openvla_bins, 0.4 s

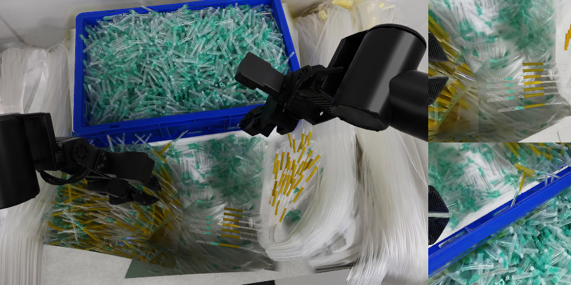R 75 -40 711, -41 17 90, 36 -87 33, 5. L -139 115 700, 43 40 81, -20 92 -35, 17. Camera 803, 0 -36 -93

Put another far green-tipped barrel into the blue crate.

135 111 129 128 128 128 0 141 129 133 129 130 133 44
